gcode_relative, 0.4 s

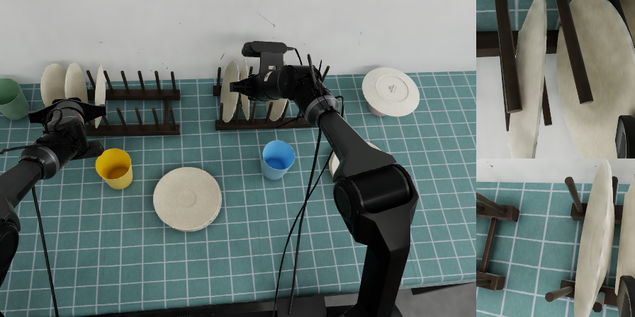R 523 -136 154, 51 28 -82, 14 -96 -24, 3. L 497 268 137, 72 29 -64, -22 96 19, 3. Camera -1 -6 910, 42 -11 -90, -7 -99 9

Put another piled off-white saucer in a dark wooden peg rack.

T1 G91 G1 X0.5 Y0.0 Z1.3 A0.1 B-0.2 C-0.1 S17.9
T2 G91 G1 X0.4 Y-0.3 Z-0.5 A-0.1 B0.0 C0.0 S17.9
